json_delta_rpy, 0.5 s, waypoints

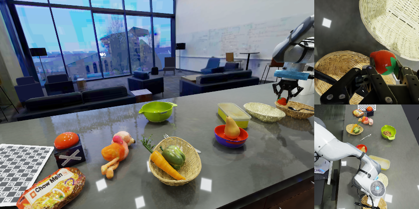R 529 -354 103, 3 3 -100, 94 33 4, 36. Camera 2 608 421, 88 -31 -35, -35 -93 -5

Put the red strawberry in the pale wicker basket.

{"arm": {"position": {"x": 72.3, "y": 85.4, "z": -6.6}, "rotation": {"roll": -1.8, "pitch": 2.4, "yaw": -1.2}, "grip": 0.00}}
